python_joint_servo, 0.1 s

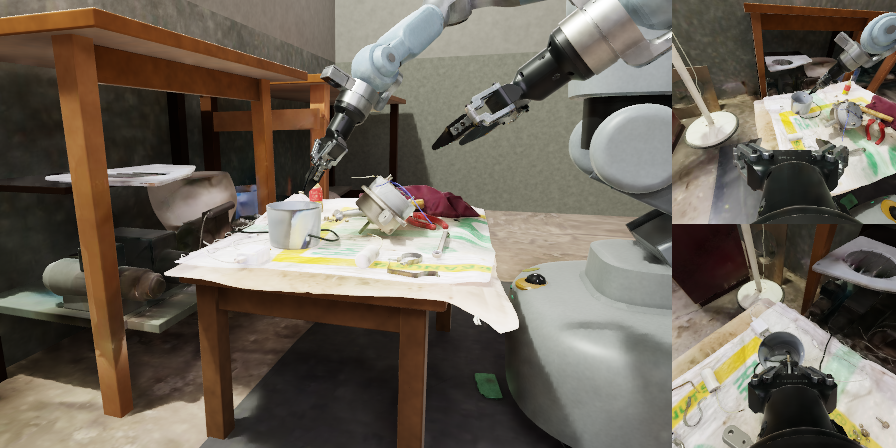R joints 27 79 -89 77 110 -23 20, 583 121 109, 39 39 -84, 72 -70 0, 6. L joints 109 -79 -71 -135 -16 33 42, 291 324 204, 77 -23 -59, -27 -96 3, 104. Camera 237 983 230, 31 -93 -20, -95 -31 -1
right.servo_j([0.477, 1.377, -1.554, 1.338, 1.914, -0.406, 0.352])
right.gripper.move(0.006)
left.servo_j([1.904, -1.382, -1.248, -2.357, -0.278, 0.577, 0.727])
left.gripper.move(0.104)

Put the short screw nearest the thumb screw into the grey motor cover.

right.servo_j([0.376, 1.478, -1.524, 1.177, 1.868, -0.399, 0.340])
right.gripper.move(0.000)
